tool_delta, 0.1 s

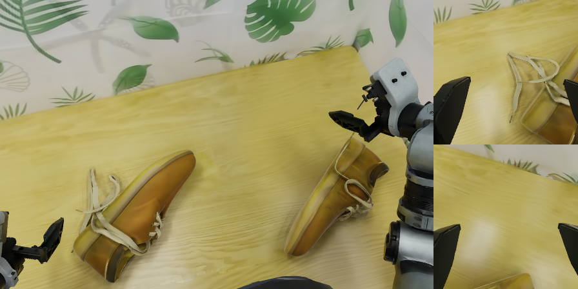R 237 549 325, -51 60 62, 80 4 60, 82. L -281 549 118, 10 58 81, 99 -1 -12, 82. Camera 731, 0 91 41, 100 0 0

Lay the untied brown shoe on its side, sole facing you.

L501508506498494503500
